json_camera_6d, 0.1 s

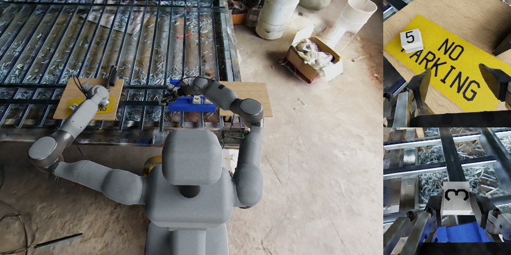R -180 -176 1332, -77 21 60, 17 -84 51, 38. L -594 -155 1273, -48 2 88, 69 -62 39, 67. Camera 1206, 3 -51 -86
{"right": {"position": [-0.180, -0.176, 1.332], "rotation": [-0.617, -0.496, -0.611, 0.170, -0.842, 0.512], "gripper": 0.038}, "left": {"position": [-0.594, -0.155, 1.273], "rotation": [-0.552, -0.787, -0.277, 0.685, -0.617, 0.388], "gripper": 0.067}}

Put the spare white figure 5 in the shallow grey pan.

{"right": {"position": [-0.180, -0.176, 1.332], "rotation": [-0.617, -0.497, -0.611, 0.171, -0.842, 0.512], "gripper": 0.000}, "left": {"position": [-0.624, -0.151, 1.271], "rotation": [-0.575, -0.764, -0.293, 0.649, -0.644, 0.405], "gripper": 0.071}}
